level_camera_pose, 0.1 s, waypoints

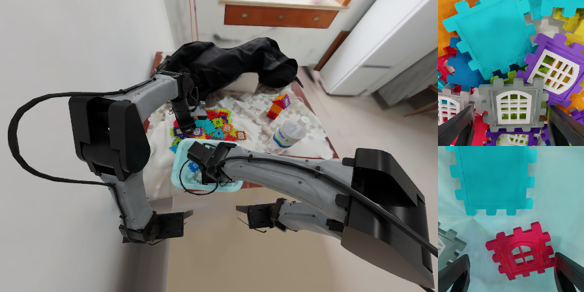R 12 528 97, -2 100 1, 100 2 9, 75. L -133 509 334, -1 100 1, 40 1 -92, 66. Camera 552, 3 91 42, 100 -4 0
R503632274498600501600502509075 L467627334499600501540501408066

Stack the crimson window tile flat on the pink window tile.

R505634275502600501600498508075 L467628333499600500541501409067
